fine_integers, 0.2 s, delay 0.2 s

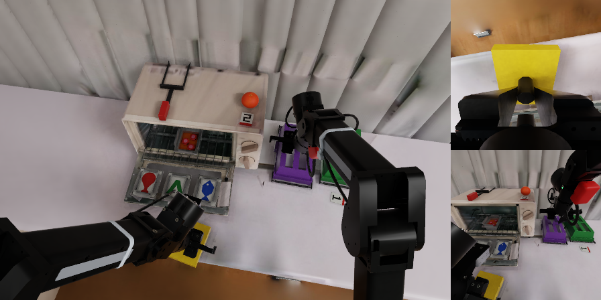R 519 -142 86, 36 -3 -93, 6 100 -1, 31. L 241 123 57, 30 -7 -95, 21 98 -1, 22. Camera 47 -2 793, 53 8 -84, 14 -99 0
51873,-14234,8585,828,27738,-244,3063,24117,12296,5725,2966,28153,-604,2191

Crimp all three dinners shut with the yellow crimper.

51874,-14232,8595,825,27724,-249,3098,24133,12542,4317,2843,28137,-433,1192
